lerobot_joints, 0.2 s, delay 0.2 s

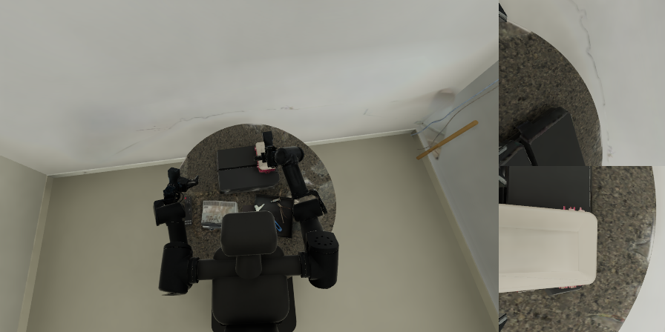R joints -37 -5 17 -73 -56 78 -45, 558 -119 142, 40 4 -91, 10 -99 0, 107. L joints 9 9 15 -115 -9 45 -40, 475 305 170, 80 -29 -53, -33 -94 3, 107. Camera 14 -14 1385, 37 0 -93, -5 -100 -2
{"right_j1.pos": -36.5, "right_j2.pos": -5.4, "right_j3.pos": 16.6, "right_j4.pos": -72.8, "right_j5.pos": -55.8, "right_j6.pos": 78.4, "right_j7.pos": -44.7, "right_grip.pos": 100, "left_j1.pos": 8.5, "left_j2.pos": 8.7, "left_j3.pos": 14.7, "left_j4.pos": -115.0, "left_j5.pos": -8.7, "left_j6.pos": 45.1, "left_j7.pos": -40.4, "left_grip.pos": 100}

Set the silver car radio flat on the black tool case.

{"right_j1.pos": -36.5, "right_j2.pos": -5.4, "right_j3.pos": 16.5, "right_j4.pos": -72.8, "right_j5.pos": -55.8, "right_j6.pos": 78.4, "right_j7.pos": -44.7, "right_grip.pos": 100, "left_j1.pos": 7.9, "left_j2.pos": 19.5, "left_j3.pos": 5.6, "left_j4.pos": -115.0, "left_j5.pos": 5.4, "left_j6.pos": 42.3, "left_j7.pos": -36.2, "left_grip.pos": 100}
